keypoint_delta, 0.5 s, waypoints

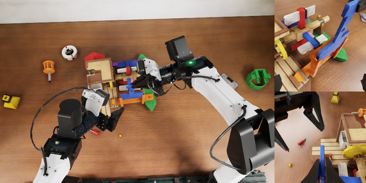R -4 701 305, -87 48 -13, -15 0 99, 6. L -89 748 256, 57 49 66, 80 -17 -57, 95. Camera 914, 0 93 37, 100 0 0

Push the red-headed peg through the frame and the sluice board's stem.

R500515500499499504501500495 L500500500504501496497500503
